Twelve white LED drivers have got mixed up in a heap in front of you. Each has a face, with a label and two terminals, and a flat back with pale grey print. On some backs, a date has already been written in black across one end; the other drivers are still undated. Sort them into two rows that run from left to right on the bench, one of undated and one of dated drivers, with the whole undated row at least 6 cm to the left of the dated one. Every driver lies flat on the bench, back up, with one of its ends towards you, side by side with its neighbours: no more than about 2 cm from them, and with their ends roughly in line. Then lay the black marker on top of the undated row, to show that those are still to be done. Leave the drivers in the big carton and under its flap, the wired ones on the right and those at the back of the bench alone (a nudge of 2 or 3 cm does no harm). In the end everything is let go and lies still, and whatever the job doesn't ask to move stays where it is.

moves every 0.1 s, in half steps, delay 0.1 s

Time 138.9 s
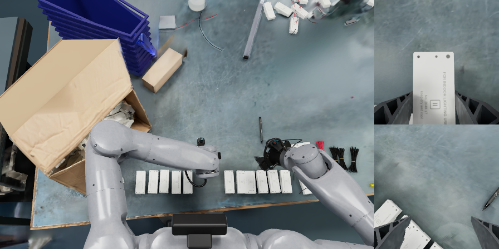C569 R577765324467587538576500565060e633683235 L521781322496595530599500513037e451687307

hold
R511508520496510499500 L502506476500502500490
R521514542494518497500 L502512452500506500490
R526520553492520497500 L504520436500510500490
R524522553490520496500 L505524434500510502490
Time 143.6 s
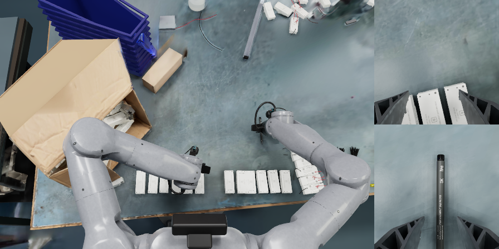C569 R592801360500596527600500499032e615691284 L512776314507595531597500477049e440674304

R500518502 L463462551502514498505
R500516500 L465462555504514499505
R500510500498500500474 L465462555502516498505
R500506498498500500474 L465460553502514498500
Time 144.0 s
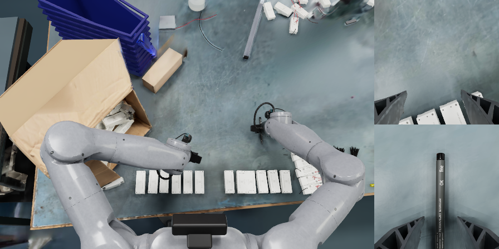C569 R592804360500596526600500499026e614693286 L505769324512595530594500465054e430667299

R500502498500500500487 L463460555504514499500
L465462553502516498500
R500488498 L463462553502514498505
R502474498 L463460553504514499505
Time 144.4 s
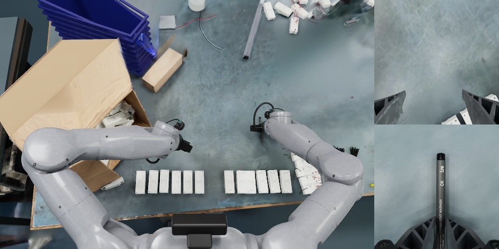C569 R592804360500596526600500500008e614693286 L498762333516594529588500453056e423662293

R497450495 L468466547502512498505
R487438492 L475472539502510498500
R485442493e522486475 L481478529502508500500
R487454492e518492477 L491486517
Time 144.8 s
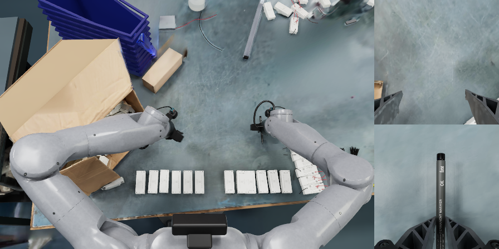C569 R590795359501597526600499500008e617689283 L492756342519594528583500444062e419660289

R488466488 L499492508
R488472488 L502496500
R491474494 L502496500
R492480497 L502496500
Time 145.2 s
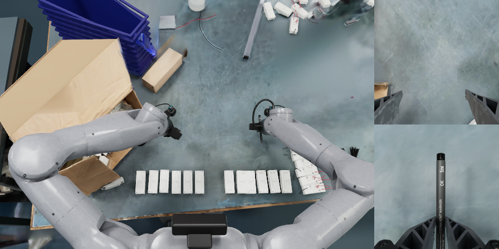C569 R587789356500597526600500500008e619687280 L491755343519594528583501444062e418660289

R494484497 L504496501
R496486497 L504496501
R496486497
R496488497
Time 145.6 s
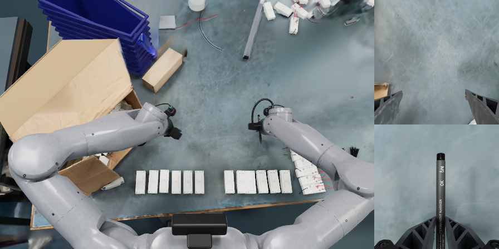C569 R586786356500597526600500500008e620686279 L491755343519594528583501444062e418660288

R496488497
R498488498
R500492498
R502496500 Le504490499
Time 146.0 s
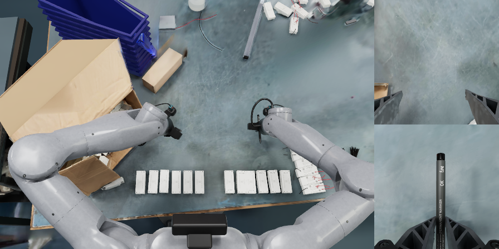C569 R585784355500597526600500500008e620686279 L491755343519594528583500444062e418660288

Le504490499
L496502499
hold
hold
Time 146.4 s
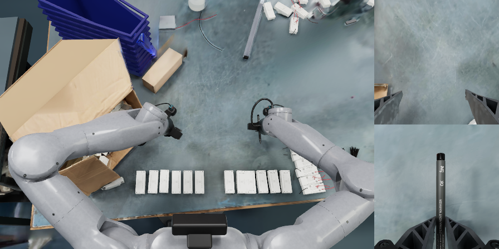C569 R585784355500597526600500500008e621686278 L491754343519594528583500444062e419659288

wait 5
R480500487500488500500
R459500475500478500500
R443502464498472502500
R439502462498472502500
R437502461500472502500
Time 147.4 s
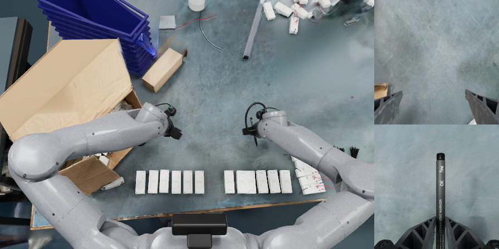C569 R577784350497597526599499515008e621685278 L491755343519594528583500444062e419659288

R438504459500472502500
R440504458498472500500
R438504459498470500500
R433502461500470502500
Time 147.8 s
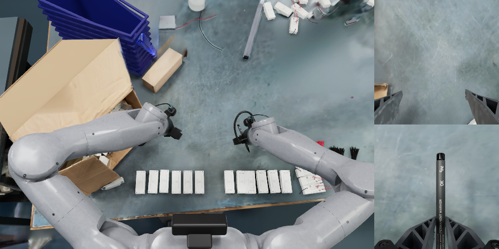C569 R565784343492597525594499534008e621685278 L491755343519594528583500444062e419659288

R436502459500472502500
R436504457498470500500
R434504457498470500500
R434504459498470502500
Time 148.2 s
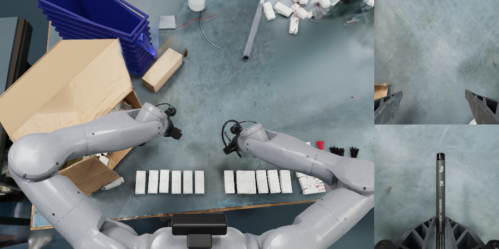C569 R553784336487596523585499552008e619686281 L491755343519594528583500444062e419659288

R434504457498470502500
R436506457498470500500
R434506455498470500500
R434506455498470502500
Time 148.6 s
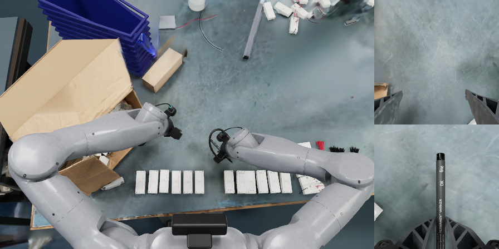C569 R541784329483596520573499568008e615686285 L491755343519594528583500444062e419659288

R435504453498470502500
R436504455498470500500
R436504455498470500500e459490538
R436506455498470500500e455486539
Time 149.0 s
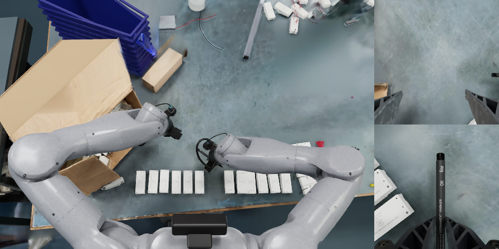C569 R529784321479597515558500582008e610687291 L491755343519594528583500444062e419659288

R436502459500470500500
R434502457500470502500
R436502455498470500500
R439504453498470500500e441490537
